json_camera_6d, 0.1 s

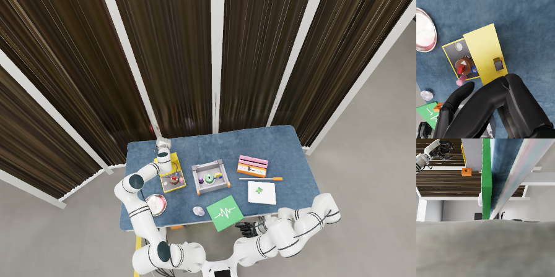R 158 488 1221, -90 -35 26, 3 55 84, 35, tips -19 95 112, -35 124 135, -30 86 77, -42 85 60, -61 80 54. L -252 88 1282, 3 69 73, 1 -73 69, 34, tips 10 92 114, 33 121 142, 31 83 84, 45 84 68, 61 80 58. Camera 1296, -3 -55 -83
{"right": {"position": [0.158, 0.488, 1.221], "rotation": [0.431, -0.761, 0.485, 0.029, 0.549, 0.835], "gripper": 0.035, "thumb": [-0.019, 0.095, 0.112], "index": [-0.035, 0.124, 0.135], "middle": [-0.030, 0.086, 0.077], "ring": [-0.042, 0.085, 0.060], "little": [-0.061, 0.080, 0.054]}, "left": {"position": [-0.252, 0.088, 1.282], "rotation": [-0.999, 0.013, 0.029, 0.010, -0.727, 0.686], "gripper": 0.034, "thumb": [0.010, 0.092, 0.114], "index": [0.033, 0.121, 0.142], "middle": [0.031, 0.083, 0.084], "ring": [0.045, 0.084, 0.068], "little": [0.061, 0.080, 0.058]}}

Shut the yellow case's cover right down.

{"right": {"position": [0.158, 0.488, 1.221], "rotation": [0.431, -0.761, 0.484, 0.030, 0.548, 0.836], "gripper": 0.042, "thumb": [-0.018, 0.095, 0.111], "index": [-0.035, 0.123, 0.135], "middle": [-0.030, 0.086, 0.077], "ring": [-0.042, 0.086, 0.060], "little": [-0.061, 0.080, 0.054]}, "left": {"position": [-0.262, 0.091, 1.291], "rotation": [-1.000, 0.010, 0.026, 0.011, -0.724, 0.689], "gripper": 0.040, "thumb": [0.010, 0.092, 0.113], "index": [0.033, 0.121, 0.142], "middle": [0.031, 0.083, 0.084], "ring": [0.045, 0.084, 0.068], "little": [0.061, 0.081, 0.057]}}
